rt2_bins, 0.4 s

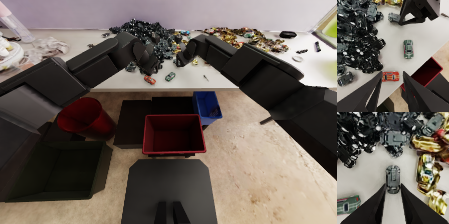R 768 -51 16, 37 34 -87, 67 -75 0, 33. L 650 94 73, 38 -32 -87, -65 -76 -1, 45. Base. Camera 217 27 424, 49 -2 -87, 0 -100 2

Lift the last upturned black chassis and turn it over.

0 128 128 128 128 128 128 192 128 128 128 128 128 128 137 128 128 128
